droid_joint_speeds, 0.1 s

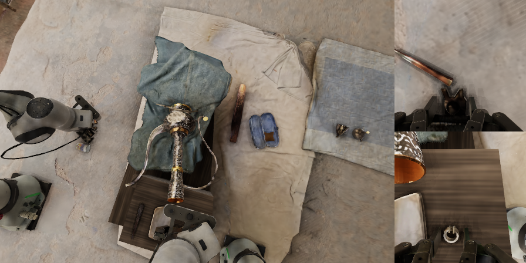R joints 12 -72 39 -153 37 86 29, 102 -212 336, 0 -1 -100, 0 -100 1, 35. L joints -1 11 -22 -159 23 168 -17, 334 304 18, 0 1 -100, -46 -89 -1, 50. Camera 277 -207 1045, 16 5 -99, 27 -96 0

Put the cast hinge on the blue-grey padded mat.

[0.02, -0.04, -0.01, -0.03, 0.02, 0.01, -0.02, 1.00, -0.01, 0.03, 0.03, 0.00, 0.10, 0.05, -0.08, 0.89]
